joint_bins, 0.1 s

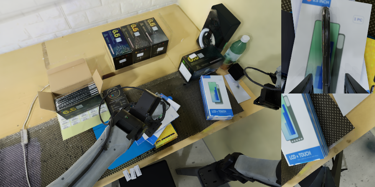R joints -52 81 71 -73 -14 -13, 191 -480 156, 26 4 -96, -59 -78 -20, 0. L joints -53 109 86 -39 5 9, 267 -83 104, 21 -42 -89, -89 -45 0, 37. Camera 107 16 701, 42 -14 -90, -32 -95 0

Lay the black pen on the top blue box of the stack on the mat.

128 128 128 128 128 128 0 128 122 127 124 128 128 100
